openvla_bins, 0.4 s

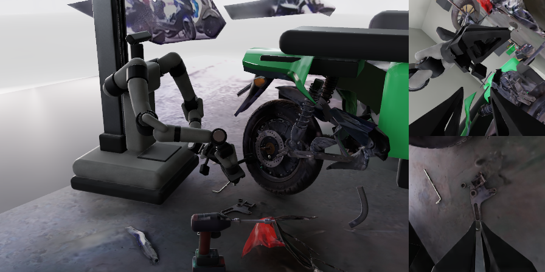R 135 192 1724, 23 63 75, 44 62 -65, 7. L 94 94 1766, 57 19 -80, 67 46 59, 39. Camera 956, 0 -94 -34

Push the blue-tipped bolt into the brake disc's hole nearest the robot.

129 89 127 136 121 155 0 129 127 127 128 128 128 113
